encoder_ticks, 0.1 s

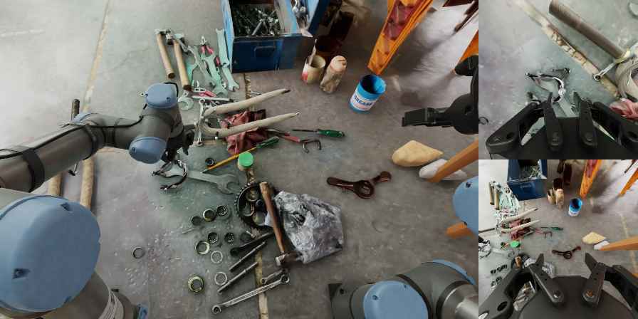R joints -73 -53 -113 -76 82 15, 370 -447 389, 48 0 -88, -1 -100 -1, 87. L joints -101 -105 -114 -51 90 -56, 476 158 40, 0 0 -100, 70 -72 0, 47. Camera 12 -6 880, 47 -4 -88, -2 -100 4
1219,1439,763,1181,2986,2224,87,896,859,745,1467,3077,1410,47

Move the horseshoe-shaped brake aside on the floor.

1219,1439,763,1181,2986,2224,87,894,846,734,1490,3077,1428,42
